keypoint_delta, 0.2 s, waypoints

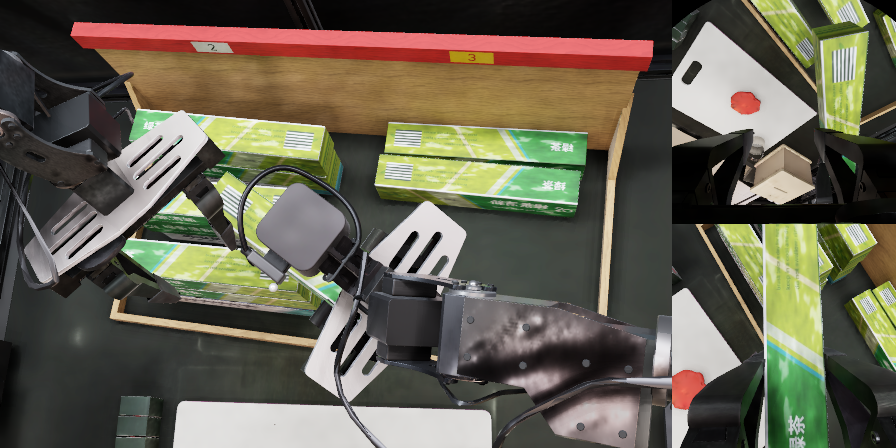R -120 608 140, -48 81 34, 59 1 81, 33. L -230 549 150, 17 97 -19, 75 0 66, 52. Camera 850, -20 93 30, 98 21 0

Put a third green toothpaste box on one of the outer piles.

R444487468509493537505492511 L500500500503500503497500497
